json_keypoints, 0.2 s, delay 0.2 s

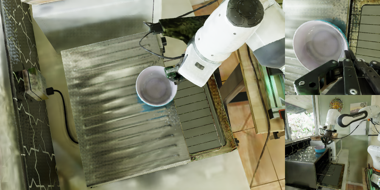R 508 186 314, 27 4 -96, -95 -12 -27, 4. Camera 636 445 1153, -3 -26 -96, -99 12 0
{"arm": {"points": [475.0, 181.5, 429.2, 518.8, 187.4, 317.0, 496.3, 184.6, 310.6]}}

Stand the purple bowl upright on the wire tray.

{"arm": {"points": [476.3, 182.6, 430.3, 518.3, 187.3, 317.6, 499.0, 184.9, 312.1]}}
